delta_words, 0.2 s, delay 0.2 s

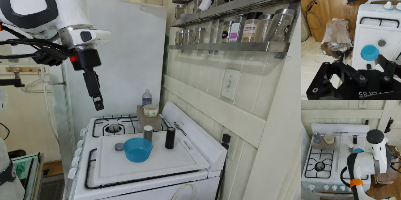R -139 174 432, 27 96 -7, -30 15 94, 87. Camera 498, 2 32 95, 100 -6 0

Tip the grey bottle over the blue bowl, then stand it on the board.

R right 36 down 31 away 53 tipaway 4 ccw 4 tipright 2
